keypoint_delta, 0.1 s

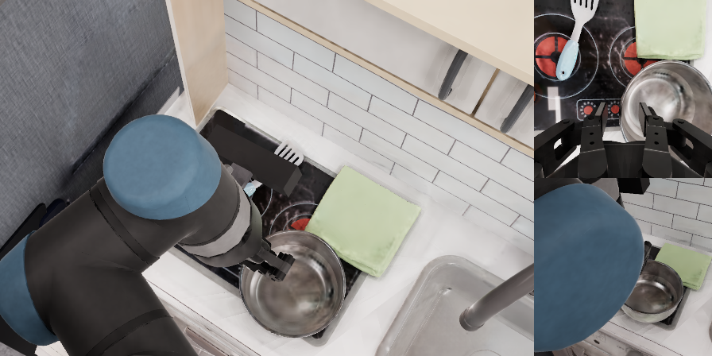R -17 721 231, 21 97 7, 83 -14 -54, 36. Camera 771, 0 91 41, 100 0 0

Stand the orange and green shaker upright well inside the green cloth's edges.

R495483499503499498496501502
